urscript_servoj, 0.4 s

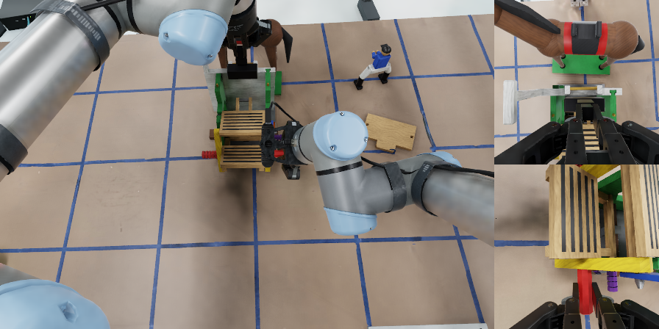R joints 103 -74 124 -165 -82 285, 515 -77 81, 35 23 -91, 94 -4 35, 18. L joints -110 -118 -69 -67 95 -18, 673 12 273, 27 -1 -96, -4 -100 0, 15. Camera 175 -20 791, 40 4 -91, -2 -100 -5
servoj([1.8020, -1.2834, 2.1628, -2.8720, -1.4277, 4.9775]) # right
rq_move(203) # right
servoj([-1.9214, -2.0585, -1.2115, -1.1733, 1.6580, -0.3065]) # left
rq_move(211) # left

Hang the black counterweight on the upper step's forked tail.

rq_move(255) # right
servoj([-1.9219, -2.0565, -1.2726, -1.0970, 1.6594, -0.3058]) # left
rq_move(255) # left
